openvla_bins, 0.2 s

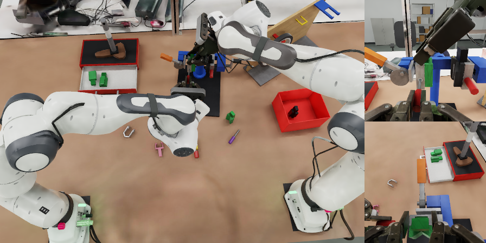R 33 -256 1108, -64 27 72, 8 -91 40, 39. L 25 -170 1121, 7 -77 63, 100 6 -4, 13. Camera 1267, -1 -41 -91

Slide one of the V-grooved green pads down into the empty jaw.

131 126 125 128 128 128 110 128 128 128 128 128 128 1
